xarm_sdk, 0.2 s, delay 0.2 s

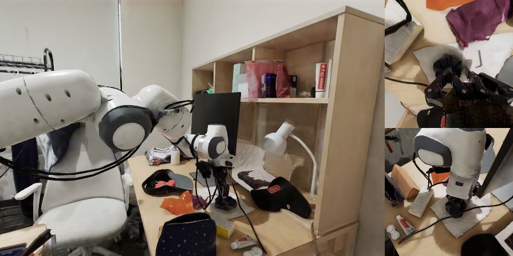R 793 109 28, 12 -5 -99, 37 93 0, 36. Camera 226 -487 469, 55 83 -14, 84 -55 2
arm.set_servo_cartesian([793.0, 108.7, 27.7, -180.0, 7.2, 158.2])
arm.set_gripper_position(344)

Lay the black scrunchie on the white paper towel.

arm.set_servo_cartesian([764.0, 98.1, 101.5, -182.5, -0.1, 150.2])
arm.set_gripper_position(422)
